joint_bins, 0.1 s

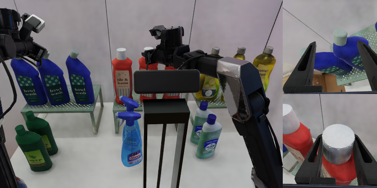R joints 32 128 -118 4 -4 2, 518 -20 396, 87 45 -22, 46 -89 0, 41. L joints 10 103 -102 18 -8 35, 473 387 444, 94 3 -33, -15 -84 -52, 63. Camera -218 42 692, 83 -4 -56, -5 -100 0

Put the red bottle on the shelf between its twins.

128 127 136 120 127 128 0 128 128 128 128 128 128 168
